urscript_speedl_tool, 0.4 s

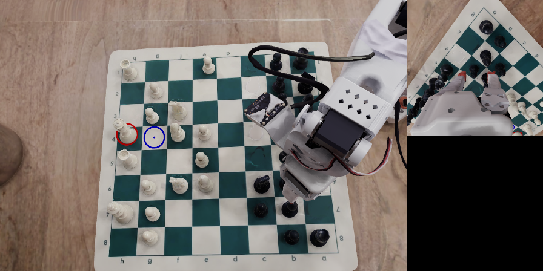R 74 482 116, -1 100 2, -75 0 -66, 30. Camera 558, -9 93 35, 100 10 0

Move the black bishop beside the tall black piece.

speedl(in_tool([0.002, -0.001, 0.003, 0.02, 0.00, -0.01]), a=5)
rq_move(187)
